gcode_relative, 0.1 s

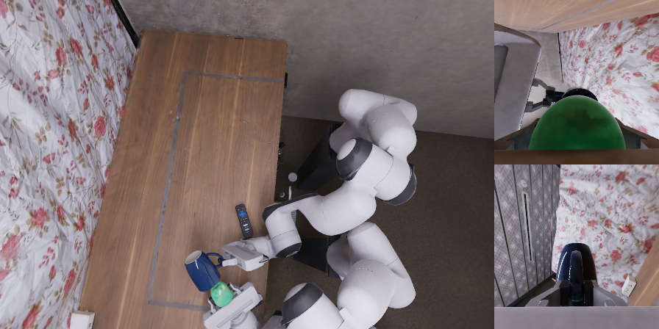R 476 297 236, 84 32 44, 50 -16 -85, 16. L 473 401 211, 57 -67 48, 76 65 -1, 63. Camera 402 221 1252, 2 -25 -97, -100 -9 0

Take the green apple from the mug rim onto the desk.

T1 G91 G1 X2.3 Y-11.4 Z-5.0 A3.5 B2.2 C-0.2 S0.0
T2 G91 G1 X1.6 Y0.3 Z-3.2 A3.1 B1.8 C-0.2 S58.2
